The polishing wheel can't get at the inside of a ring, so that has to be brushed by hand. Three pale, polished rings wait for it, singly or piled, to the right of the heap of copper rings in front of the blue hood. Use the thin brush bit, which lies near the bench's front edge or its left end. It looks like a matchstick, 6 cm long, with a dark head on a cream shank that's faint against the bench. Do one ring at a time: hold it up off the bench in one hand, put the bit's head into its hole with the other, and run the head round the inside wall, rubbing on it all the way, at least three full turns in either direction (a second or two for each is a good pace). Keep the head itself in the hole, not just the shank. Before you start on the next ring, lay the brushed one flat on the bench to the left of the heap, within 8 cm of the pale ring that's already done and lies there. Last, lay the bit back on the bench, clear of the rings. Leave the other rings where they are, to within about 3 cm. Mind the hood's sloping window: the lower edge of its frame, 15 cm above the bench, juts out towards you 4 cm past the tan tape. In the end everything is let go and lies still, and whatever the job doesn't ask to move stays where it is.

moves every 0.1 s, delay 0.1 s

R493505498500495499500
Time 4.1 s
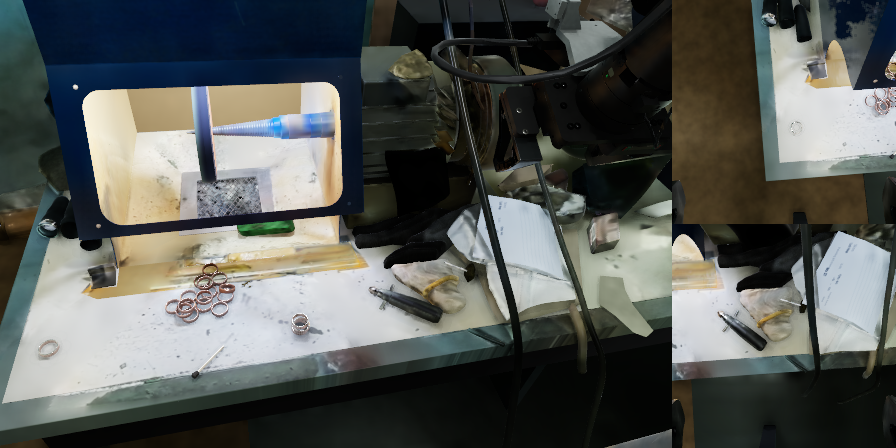C543 R558565347494589544599500515098 L412564328491588548599502516098

R486510497499489497500
R477514495500482495492
R472513493501478494492
R470513491502476494492
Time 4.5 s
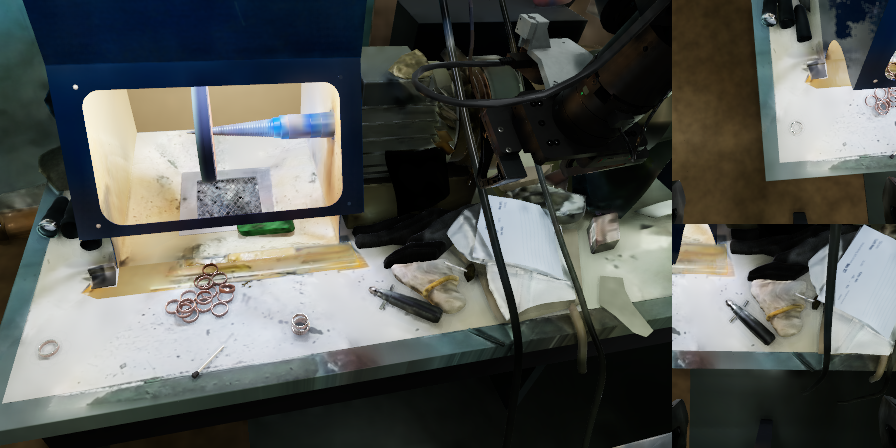C543 R553570346490591540596499527093 L412564328491588548599502516098

R471514492502475493495
R472515492502475493493
R472515492502475493495
R472515492502475493494
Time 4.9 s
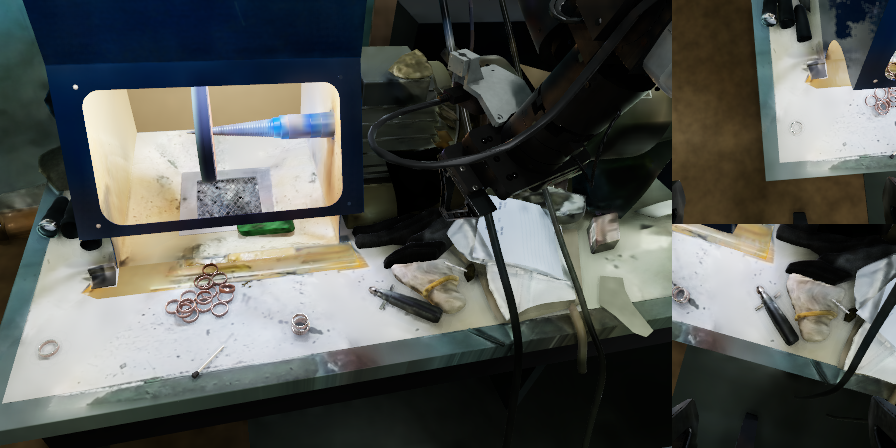C543 R543577344485592536586494551083 L412564328491588548599502516098

R472515492502475493500
R472515492502475493494
R472516493502475493495
R472517494501475493493
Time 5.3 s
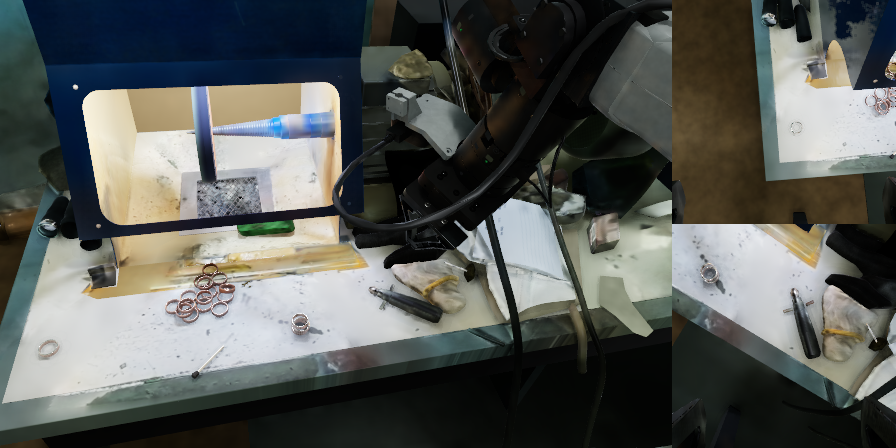C543 R533583341482593531568489572076 L412564328491588548599502516098

R472519494500475492495
R471521495500475492494
R471521494500474493500
R472521494500474493493
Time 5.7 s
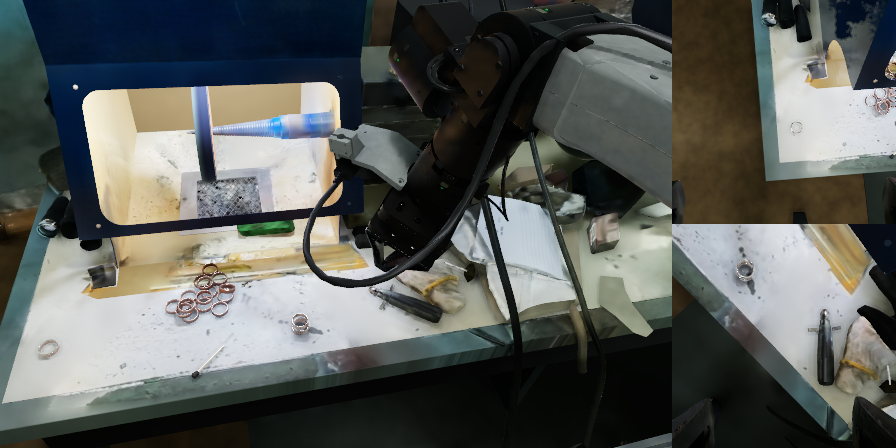C543 R523589339480595525546486588068 L412564328491588547599502516098

R472521494500474493495
R471521494500474493494
R471521494500474493500
R471521494500474493493
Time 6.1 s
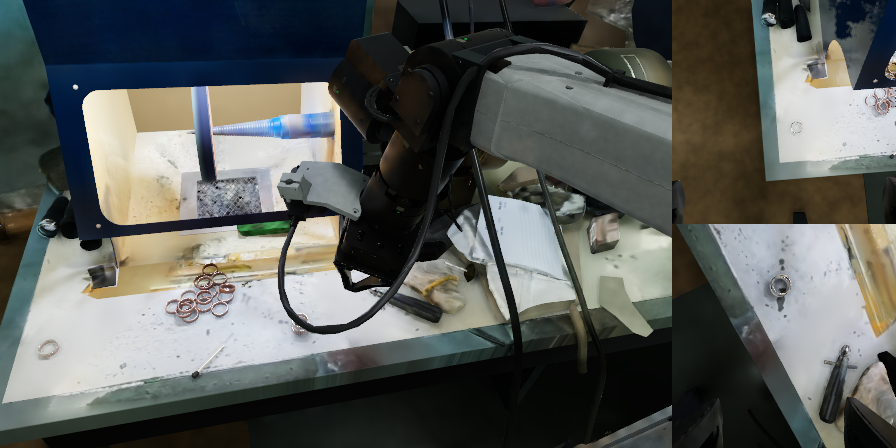C543 R513596337480596519520485597060 L412564328491588547599502516098

R471521494500474493495
R470521494500474493494
R470519495501474493500
R468517497501474494493
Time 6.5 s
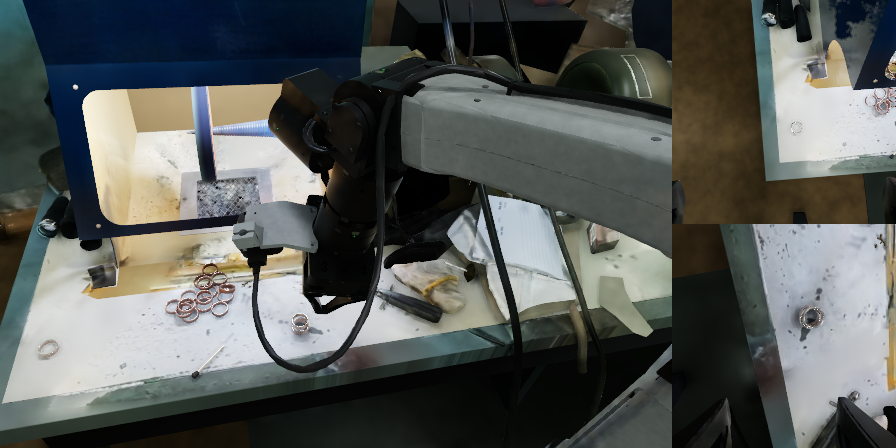C543 R503604334485598511492488599052 L412564328491588547599502516098

R466513499502474496495
R464511500502473497494
R464510500502473497500
R463511500502473497493
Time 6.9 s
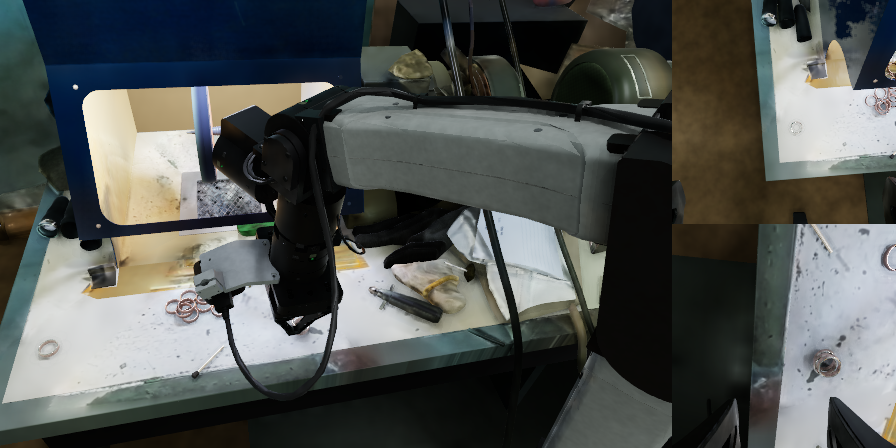C543 R494612332490599504466492594044 L412564328491588547599502516098

R463512500502473497495
R464513499502473497494
R464514499502473497495
R466517501501472497493
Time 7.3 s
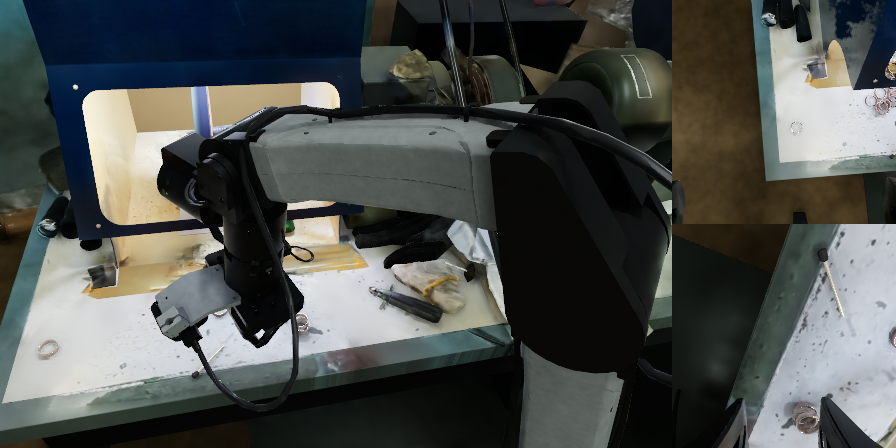C543 R484619330495600501442496581036 L412564328491588547599502516098

R469517502501474497495
R478512503501480498500
R483510505501483499500
R485509507502484499500
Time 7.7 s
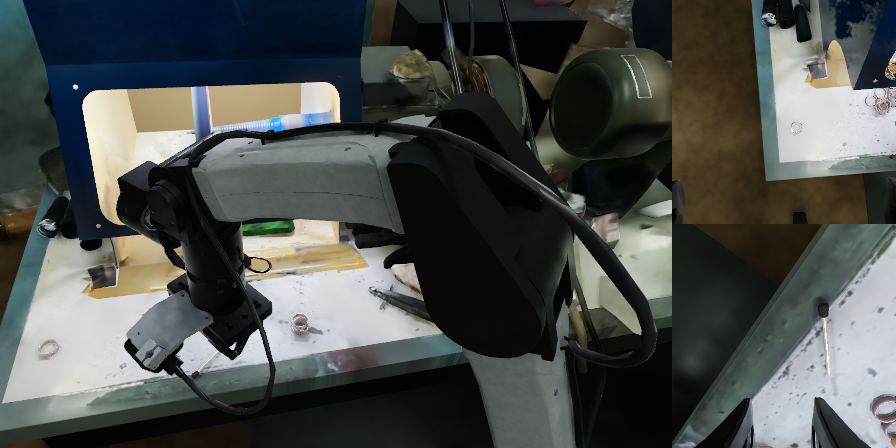C543 R476626330499600499425500566030 L412564328491588547599502516098

R486511507502485499500
R488511505501487499500
R489506505501489500500
R489503506502493501500
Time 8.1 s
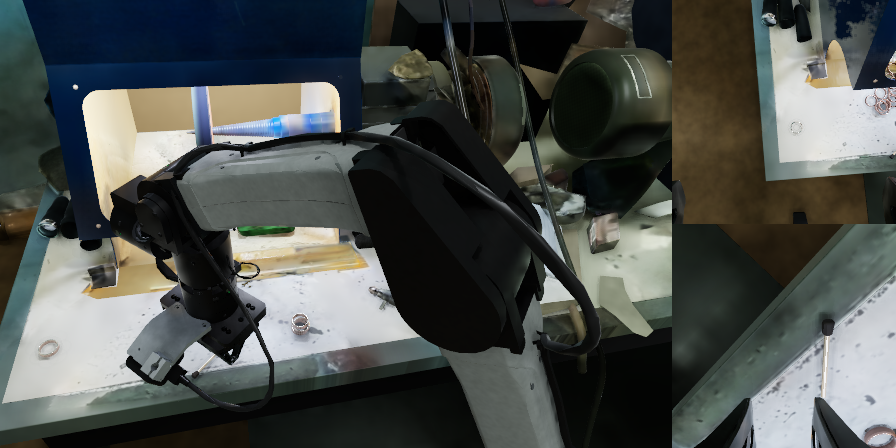C543 R475630330503600498417504556030 L412564328491588547599502516098

R489503507502495502500
R490505507502497502500
R491506507502498502500
R492506506
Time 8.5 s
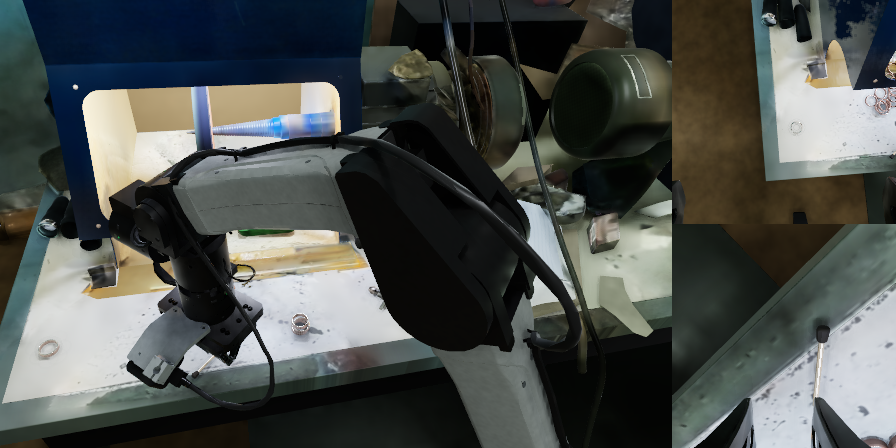C543 R474632331503600499415503553030 L412564328491588547599502516098

R494504505
R496503503
R496502503
R496501503
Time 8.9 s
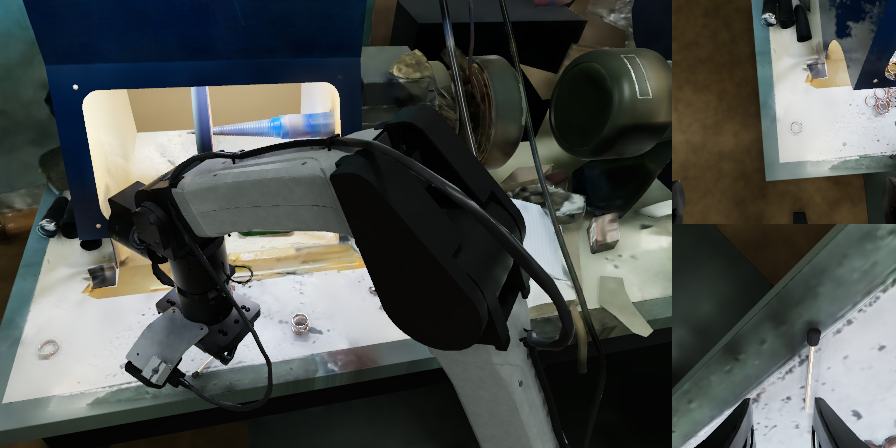C543 R473633332502600499415502553030 L412564328491588547599502516098

R496501503
R496501503
R496501503
R496500503
R496499503
R496498503
R497498502
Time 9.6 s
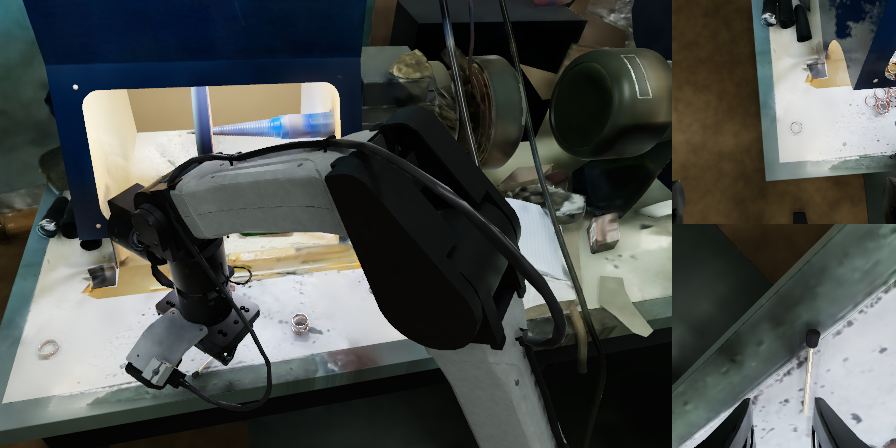C543 R473634332502600499415502552030 L412564328491588547599502516098

R498498501
R498499501
R498499501
R498499501
R498499501
R498499501
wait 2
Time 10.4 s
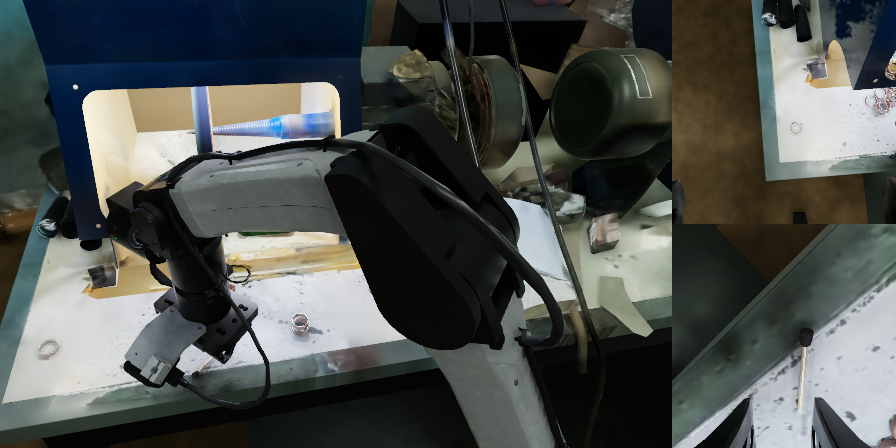C543 R472634333502600500415502552030 L412564328491588547599502516098

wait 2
R498501501500501501500
R495502502501503501500
R494503504501505502500
R494504503501506502500
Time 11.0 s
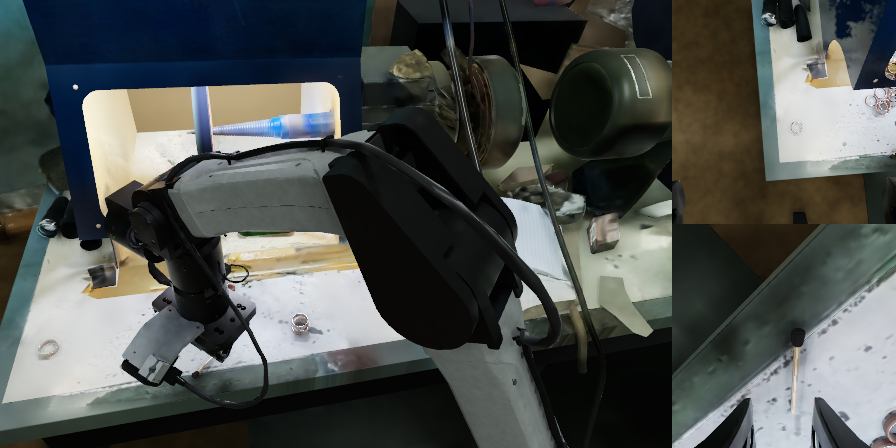C543 R471634333501600501415500552030 L412564328491588547599502516098

R496505502500505501500
R499507500499504499500
R500508500499503499500
R500508500499503499500
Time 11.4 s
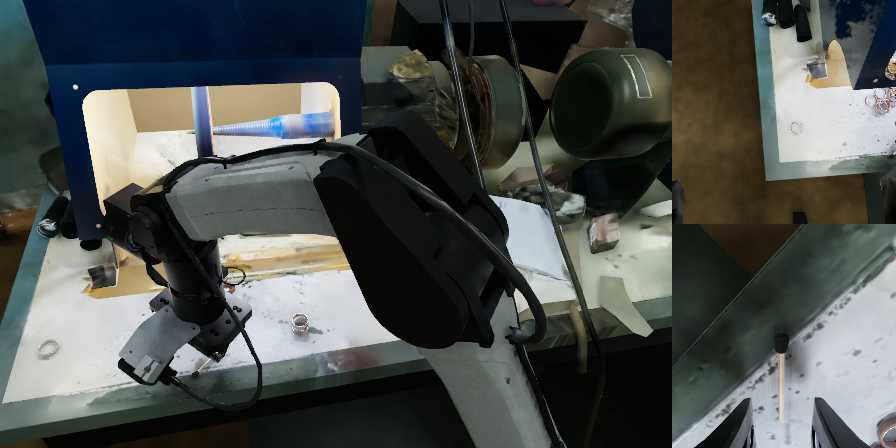C543 R470636334500600501416500554030 L412564328491588547599502516098

R500507500499503499500
R501508499499503499500
R500508500499503499500
R501508500499503499500
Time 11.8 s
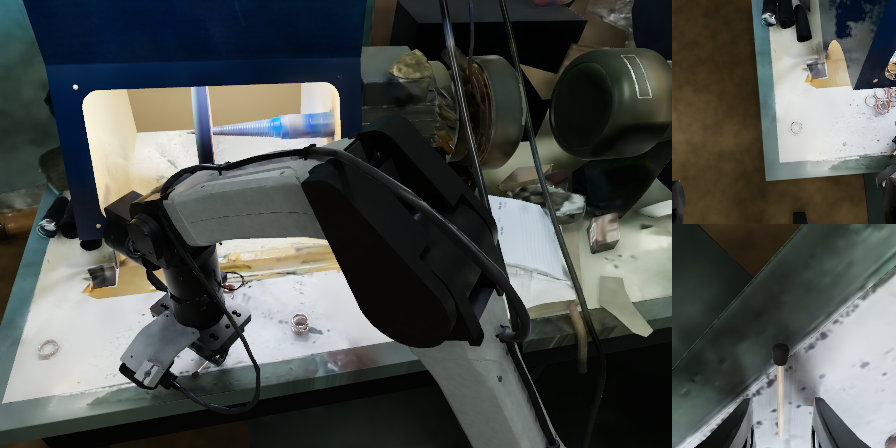C543 R470638334501600500416501554030 L412564328491588547599502516098

R501509499499503498500
R501509500
R501511499499503498500
R500500500500500500500
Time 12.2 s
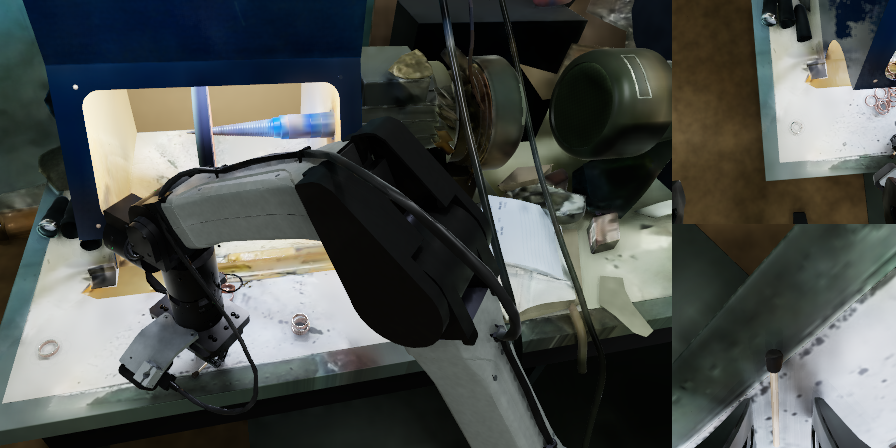C543 R469640335501600500416501554030 L412564328491588547599502516098

R500500500
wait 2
R501501499
R501502499
R501502499500500499470
R501502499500500499470
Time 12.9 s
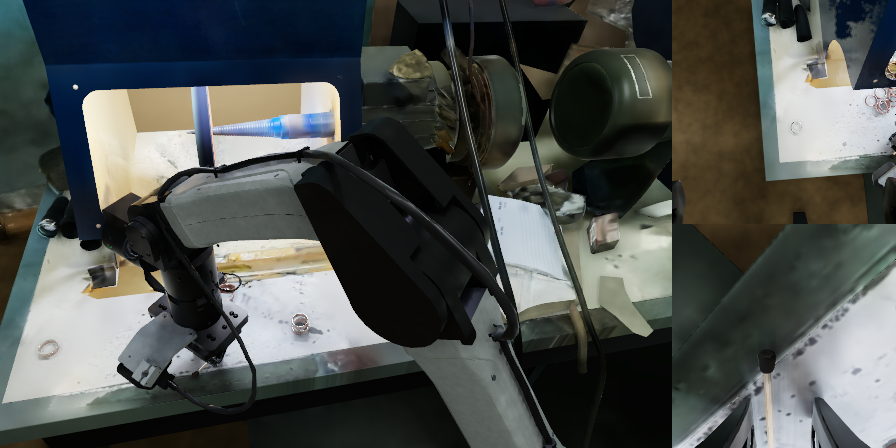C543 R469640335501600501416500554019 L412564328491588547599502516098

R502503499499500499491
R502502499
R502502499
R502502499
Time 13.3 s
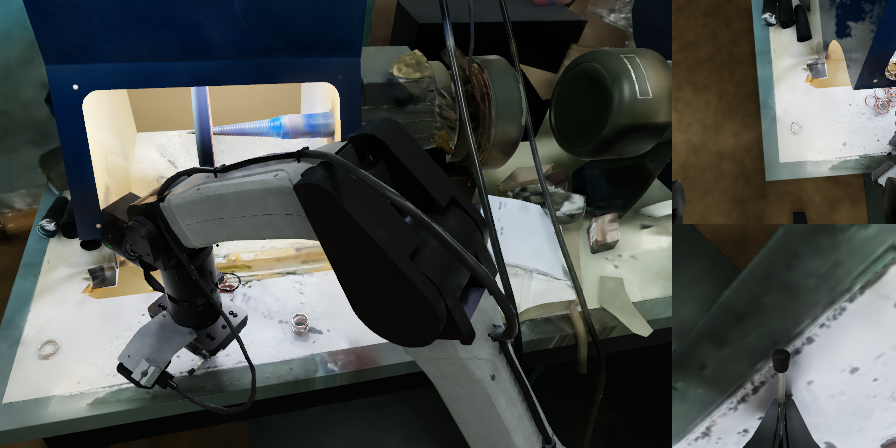C543 R468640335501600501416500554002 L412564328491588547599502516098

R501495499
R502488499
R501478499
R501471499
R499475501
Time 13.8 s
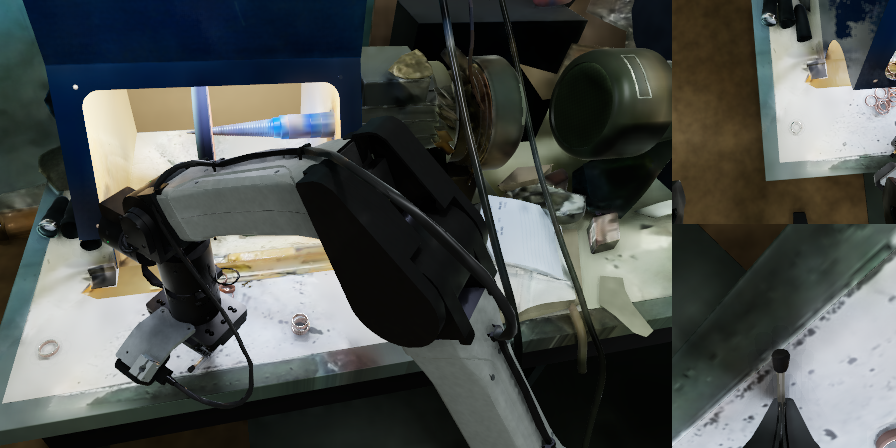C543 R469637335503600500416502554002 L412564328491588547599502516098

R498482501502500503499
R500487500502500503499
R501488499
R502488499
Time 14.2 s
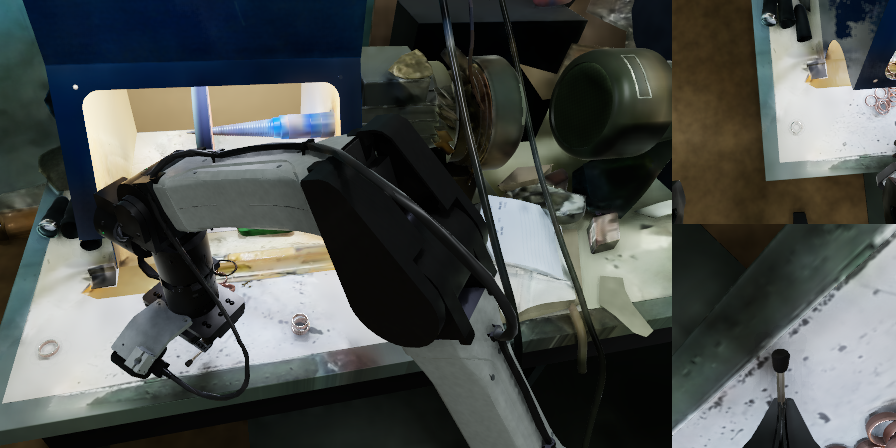C543 R468634335503600500416503554002 L412564328491588547599502516098

R502488498
R502488498
R502488498
R502488498
R502488498
R502489498
R503493498
R503499498
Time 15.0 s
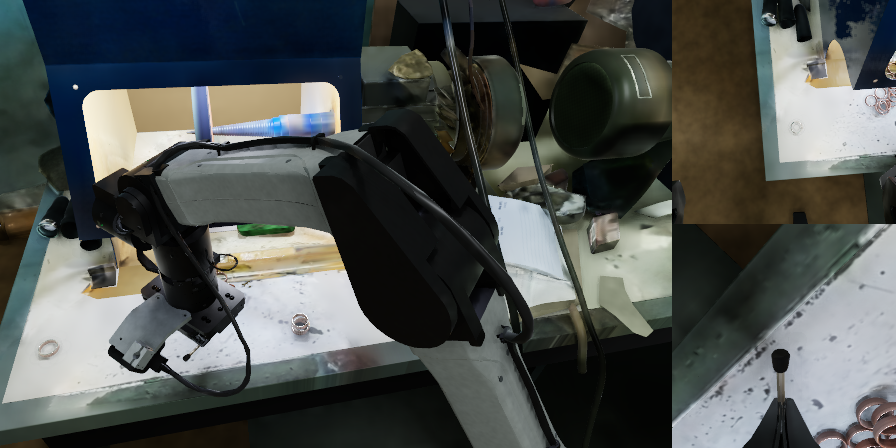C543 R468631335500600501416500554002 L412564328491588547599502516098

R503502498
R502502499
R501502499
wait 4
R505500502498505504499
R510498504496509509499
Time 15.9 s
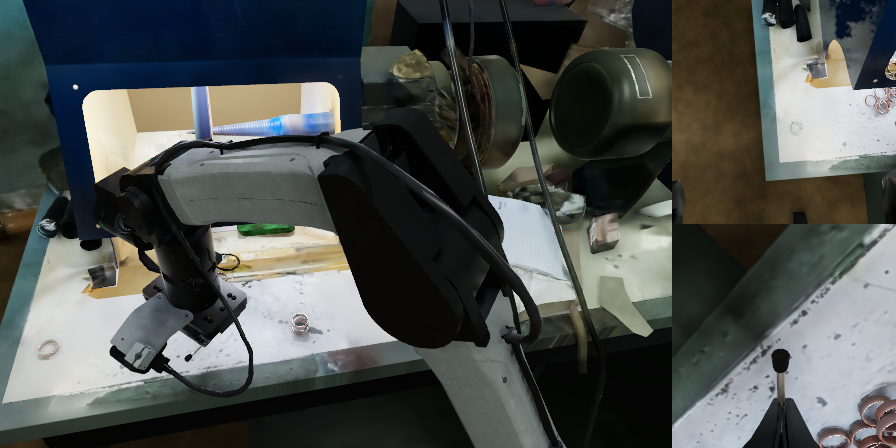C543 R469631335500600501416500554002 L412564328491588547599502516098

R513494504494513513499
R515490507492517517499
R515490506491518518499
R515492503489518518499
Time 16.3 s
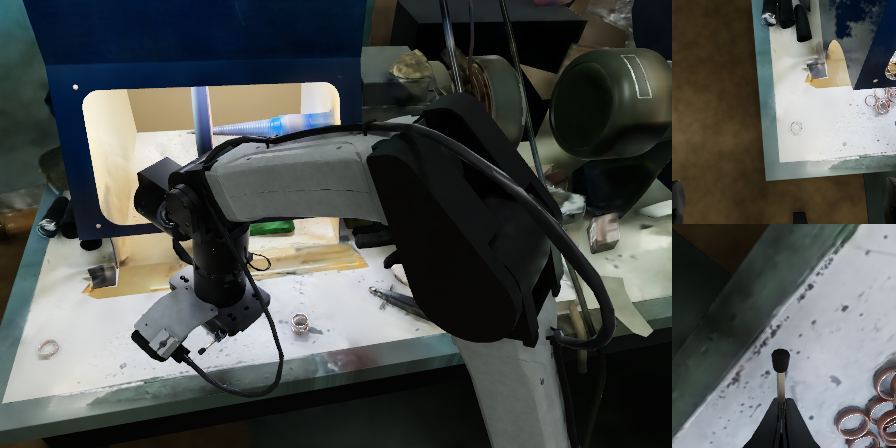C543 R474630337488599500423491563002 L412564328491588547599502516098

R514493502489518518499 L507504502500501500495
R513493502488518519499 L513509503500503500495
R512492502488517518499 L524516506501504500492
R511492501488516518499 L532517507503505500494
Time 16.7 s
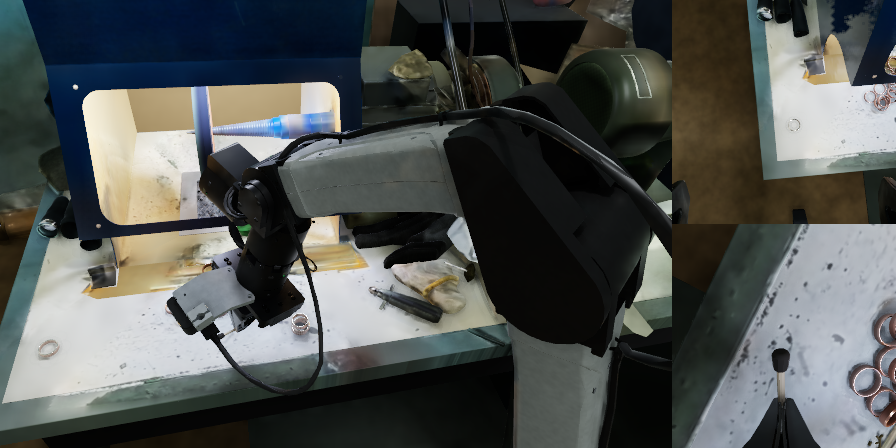C543 R481628339469595497438482576002 L414567329492588546599502514092

R506493500490513514499 L529512503503504500500
R506493499490512513499 L528512503503503500494
R505493501491512514499 L530515505504503500494
R508494502491512514499 L533518506503504499500
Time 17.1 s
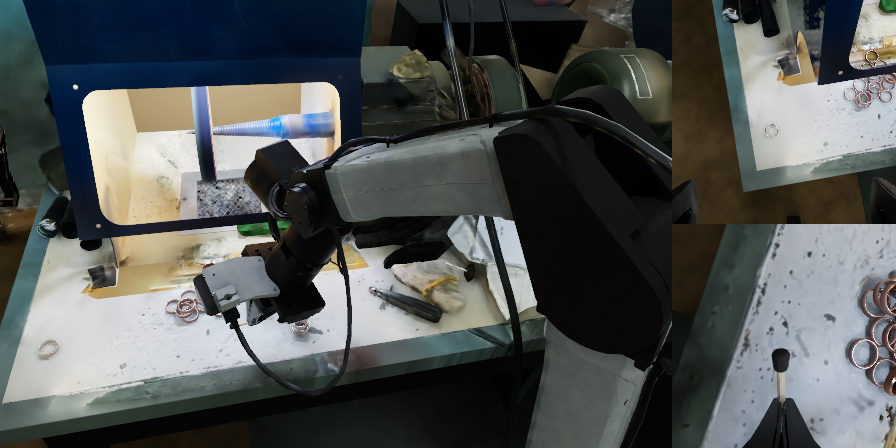C543 R485627340456590497451479584002 L425573332496588548600502506084

R508493502491512514499 L534520505503504499494
R508493502491512514499 L534519506503504499494
R508493502490512514499 L534519505503504499500
R508493502490512514499 L533518505503503499494
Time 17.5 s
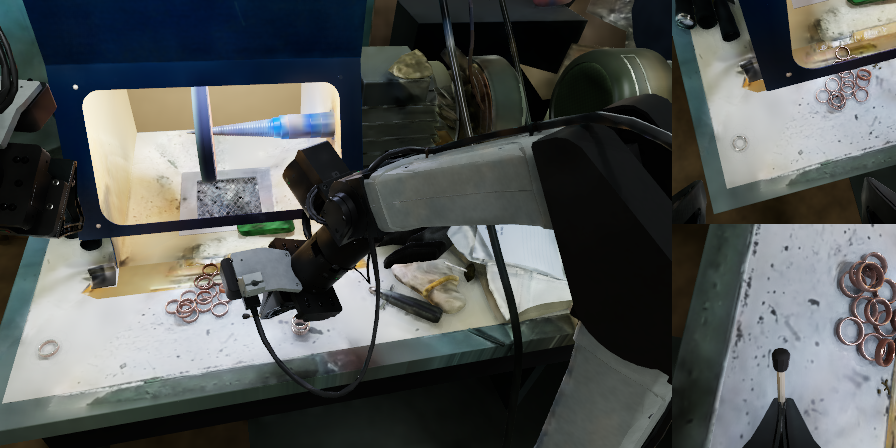C543 R489626342445583499464477590002 L437581335500587549600501497077

R508493502490512515499 L534519505503504499494
R508492501490512515499 L533519505503504499500
R509492501490512515499 L533519506502504499494
R508492502490512515499 L534521507502504500494
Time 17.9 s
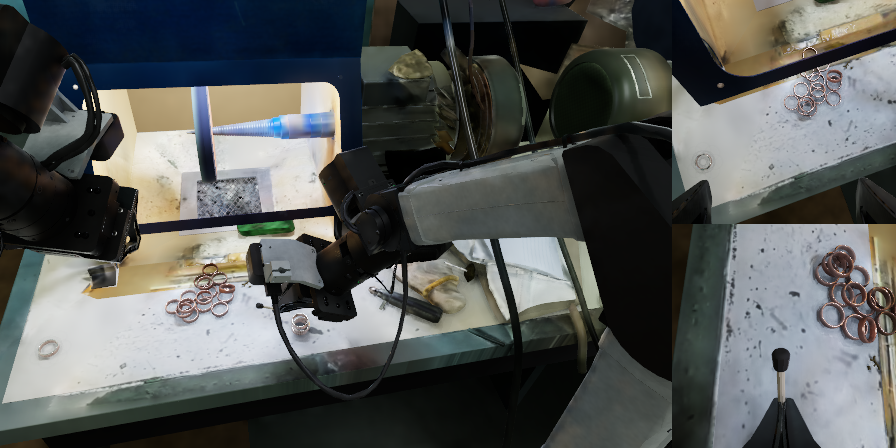C543 R493625344435576503478477595002 L449588337505586551599501490070

R509493502490511514499 L534523508501504500500
R509493501489511514499 L533526507500504500494
R509492502489511515499 L533526507500504500494
R509492502490511515499 L534525506501504500500
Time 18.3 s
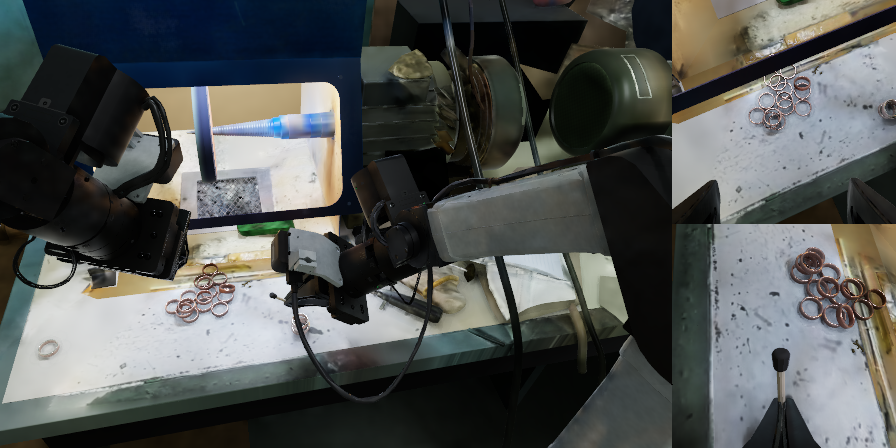C543 R496623345426567509493479598002 L460596340509585553598500482062

R509493502489511515499 L534525506501504500494
R510493501489511515499 L534525506501505500494
R510493501489510515499 L533525506501505500500
R510493501489510515499 L534526506500505500494
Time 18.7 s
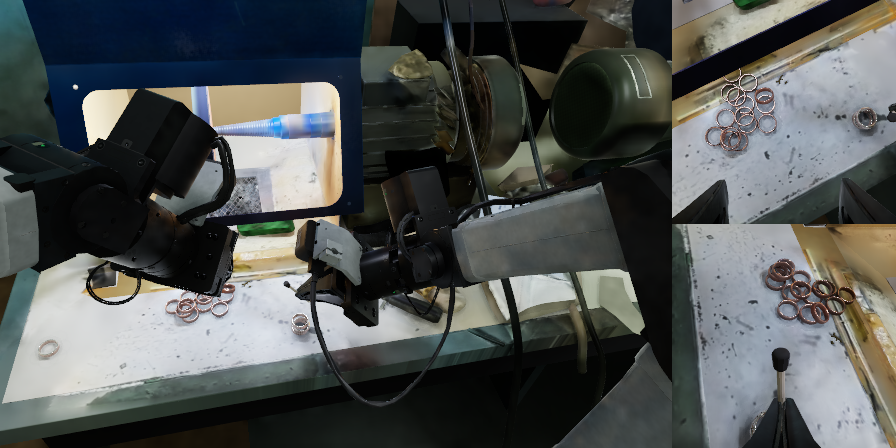C543 R500622347419557516507483598002 L472604343513583553597500475055

R510493501488510515499 L535526506500505500494
R511494501488510515499 L535525506500505500500
R511494501488510515499 L533527505501506500494
R512494501488510515499 L533529505501506500494
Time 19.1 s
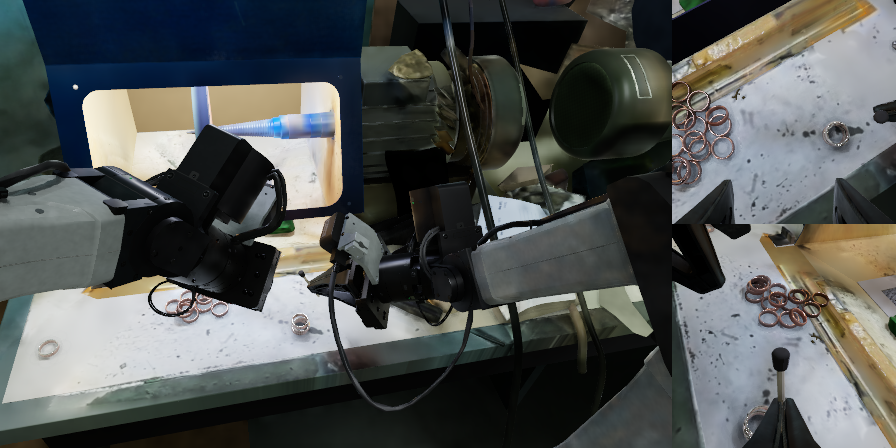C543 R504620349414546524520488597002 L484612346518583553595500468048

R511495501487510515499 L531529504501506501500
R512495501487510515499 L524531503500506501500
R511497500487509514499 L517529503500505501500
R511499500487508513499 L511527501500505501500
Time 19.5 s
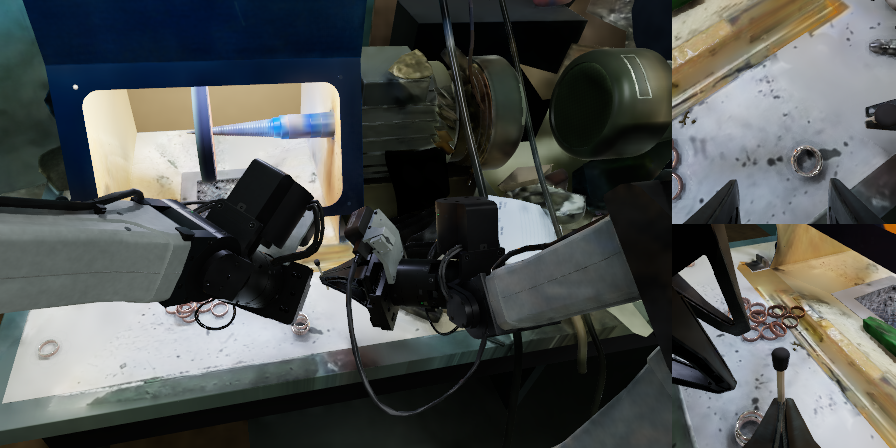C543 R508618350412535532532495594002 L493621349521582553593500463044

R508501500487506511499 L510522499500505501500
R510503501486507511499 L509518497500506501500
R511505502487508512499 L508515497500506501500
R511507501486508511499 L507514497500506501500
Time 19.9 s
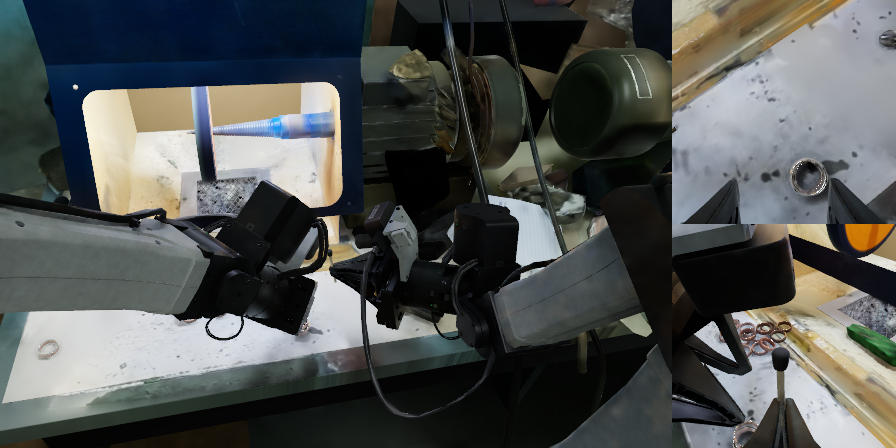C543 R510615351411525539540501592002 L495627350522581554592501462044

R509509500485506510499 L506512496499505501500
R509508501486506509499 L506508496499504501500
R509507503488506509499 L506505496499504500500
R510507503488507509499 L506503497500503500500
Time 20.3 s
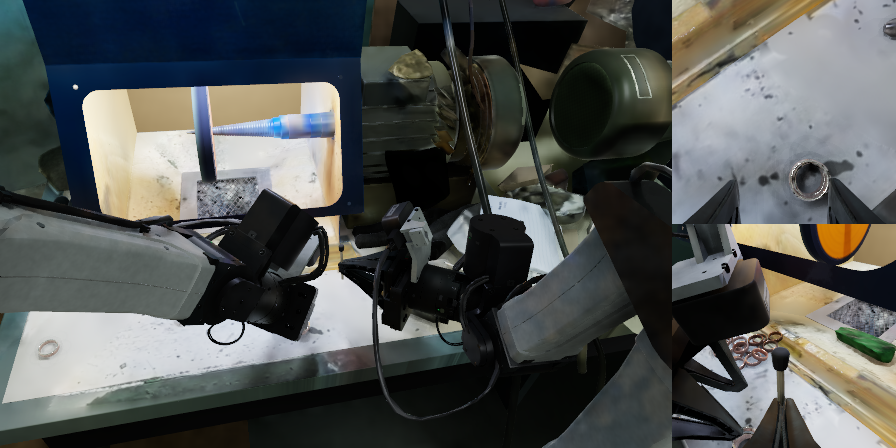C543 R513614352412519544546509588002 L495630350522582553592501460044

R509508503488506508499 L506503497500503500500
R507509502489505506499 L505503497500503500500
R505510502491503504499 L506503497500503500500
R504510503492502502499 L505503497500503500500
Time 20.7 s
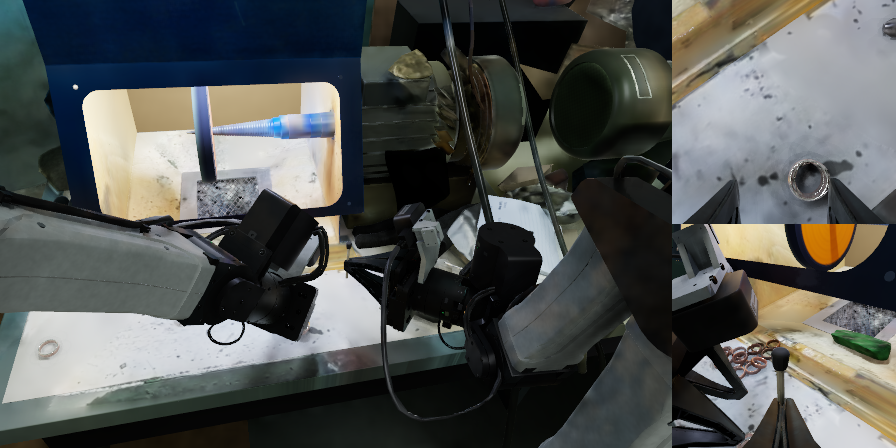C543 R514614351413515547549516586002 L495630350522582553592501460044

R504509503493502502499 L505503497500503500500
R504508503494502501499 L505504496500503500500
R504508503495502501499 L505504497500503500500
R504508503495502501499 L505503496500503500500
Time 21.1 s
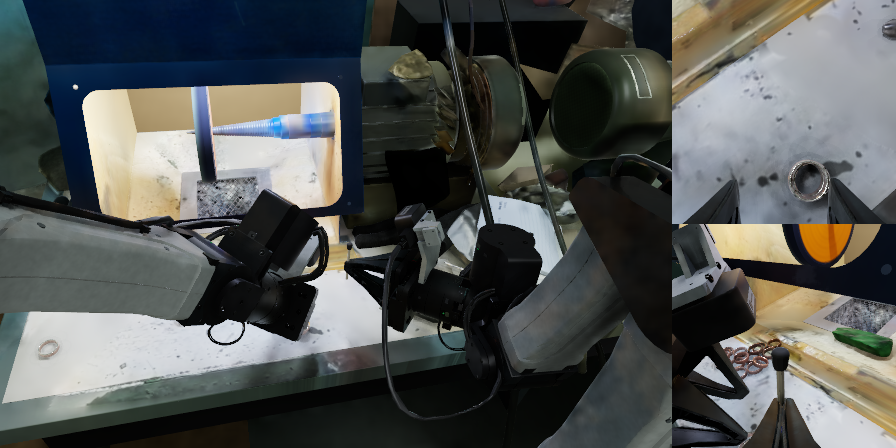C543 R515614351413515547549519585002 L495630350522582553592501460044

R504508503495502501499 L505503497500503500500
R504508503495502501499 L505503497500503500500
R504508503495502501499 L506503497500503500500
R504508503496502501499 L506503497500503500500
R504508503496502501499 L505503497499503500500
R504509503495502500499 L506503497499503500500
R504509503495502500499 L506503497500503500500
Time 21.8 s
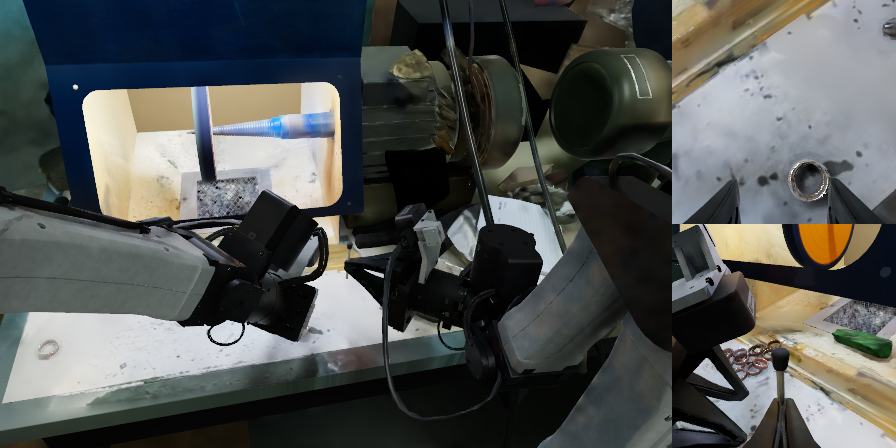C543 R515614351413515547549518585002 L495630350522582553592501460044

R504508503495502500499 L505502497500503500500
R503507503496502501499 L505502497500503500500
R503506503496501501499 L506502497500503500500
R503506503496501501499 L506502497500503500500
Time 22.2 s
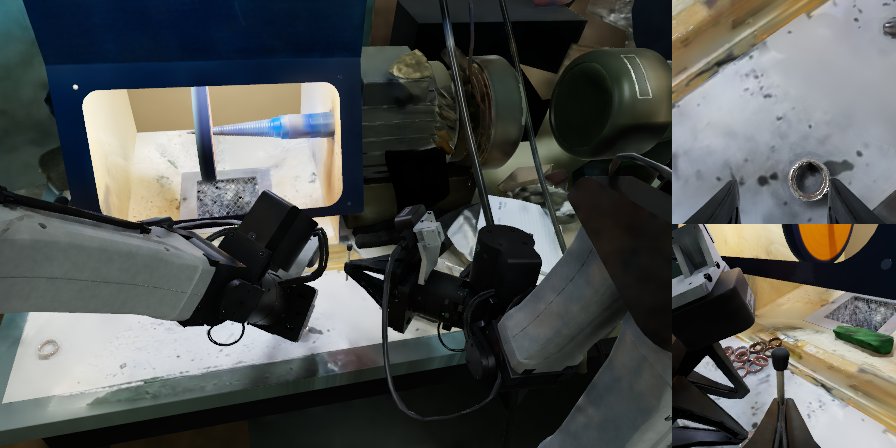C543 R515614351413515547549519585002 L495630350522582553592501460044

R503507503496501500499 L505502497500503500500
R504508503496502500499 L505502497500503500500
R504507503496502500499 L506502497500503500500
R503506503497502501499 L505502497500503500500
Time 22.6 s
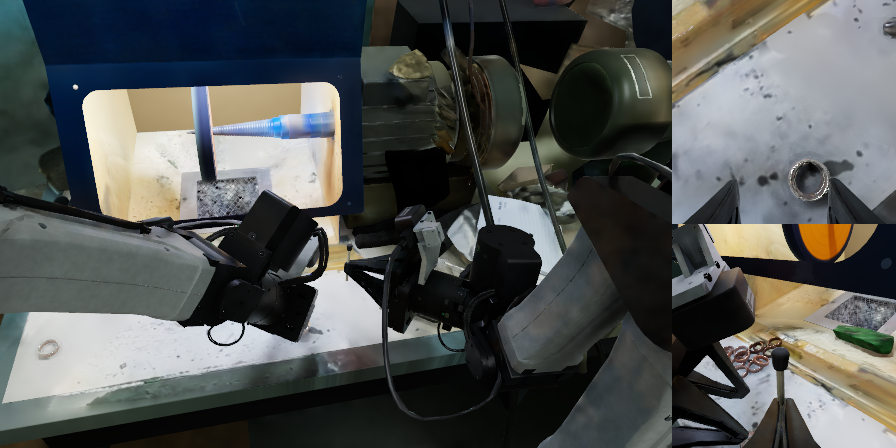C543 R515614351413516547549520585002 L495630350522582553592501460044

R503506503497502501499 L505502497500503500500
R503507503496501500499 L506502497500503500500
R503509503495501500499 L506502497500503500500
R503508503495501500499 L506502497500503500500
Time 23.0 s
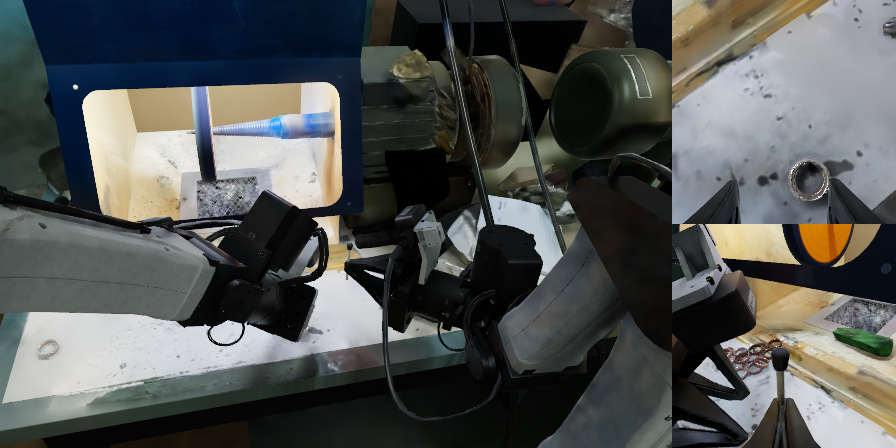C543 R515614351413515547549519585002 L495630350522582553592501460044

R503505504497502501499 L506502497500503500500
R503505504497502501499 L506502497500503500500
R504505504497502500499 L505502497
R503507503496501500499 L503502498
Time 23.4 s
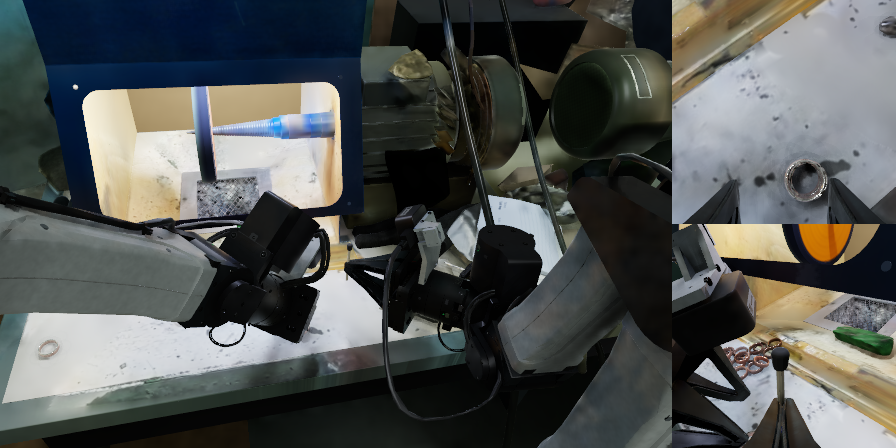C543 R515614351413515547549519585002 L496630350523582553591501459044

R503506503496501500499 L501501498
R503505504497501501499 L501501499
R503504504
R503504504
